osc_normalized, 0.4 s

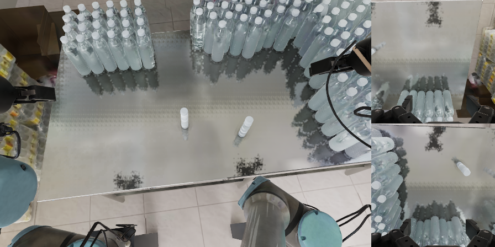R 374 -361 404, 45 1 -89, -3 100 0, 88. L 373 363 413, 47 0 -88, 1 100 0, 87. Camera 55 27 866, 42 -3 -91, -11 -99 -2

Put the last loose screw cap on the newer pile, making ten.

[0.002, 0.000, 0.002, 0.000, 0.000, 0.000, -0.99, 0.000, 0.000, 0.000, 0.000, 0.000, 0.000, -0.99]
